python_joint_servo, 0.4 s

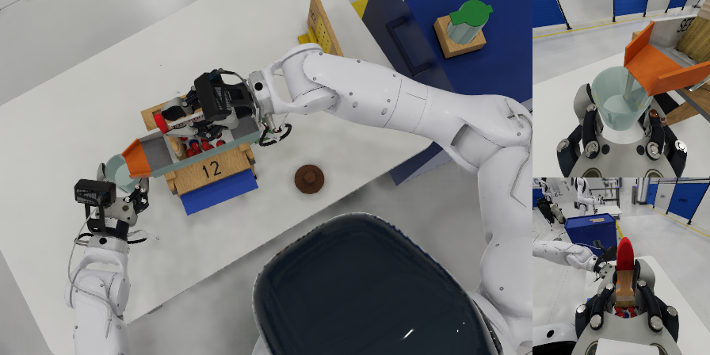R joints -23 -53 32 -88 -27 -32 10, 511 25 390, 29 95 -7, 96 -29 1, 26. L joints 59 -55 -56 -82 52 -20 -1, 547 138 190, 73 -66 -19, -67 -74 5, 75. Camera 195 47 1314, 16 -11 -98, -56 -83 0
right.servo_j([-0.403, -0.924, 0.555, -1.528, -0.465, -0.562, 0.171])
right.gripper.move(0.026)
left.servo_j([1.028, -0.958, -0.985, -1.428, 0.906, -0.354, -0.011])
left.gripper.move(0.075)

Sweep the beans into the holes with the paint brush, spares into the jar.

right.servo_j([-0.432, -0.824, 0.579, -1.571, -0.440, -0.612, 0.146])
right.gripper.move(0.000)
left.gripper.move(0.035)
